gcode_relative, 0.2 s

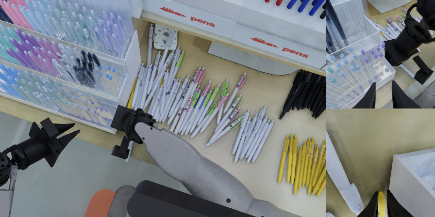R 353 238 15, 19 35 -92, -4 93 35, 11. L 255 329 182, 72 -49 -50, -57 -82 0, 20. Camera 154 53 1193, 22 7 -97, 32 -95 0

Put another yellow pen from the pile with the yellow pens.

T1 G91 G1 X1.1 Y0.3 Z-0.2 A0.0 B0.0 C0.0 S11.6
T2 G91 G1 X0.0 Y0.0 Z0.0 A0.0 B0.0 C0.0 S20.6
